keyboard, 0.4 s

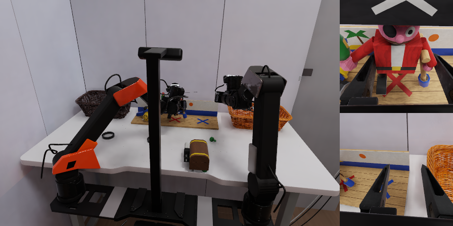R 263 355 996, -1 27 96, 99 13 -2, 45. L 40 415 1053, 16 28 95, 99 -5 -15, 78. Camera 520, 0 41 91, 100 -1 0

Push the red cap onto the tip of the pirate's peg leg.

R> d33 f13 s36 k1 e16 j1 x1 L> x41
